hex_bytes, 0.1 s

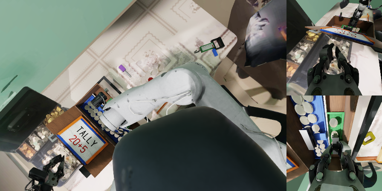R -125 985 72, -10 99 11, 69 -1 72, 18. L -360 911 -132, 34 31 89, 93 0 -36, 3. Camera 1054, 0 99 16, 100 0 0

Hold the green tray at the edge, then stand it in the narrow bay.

81080C7F7800800800FFF800800800800800800FA9
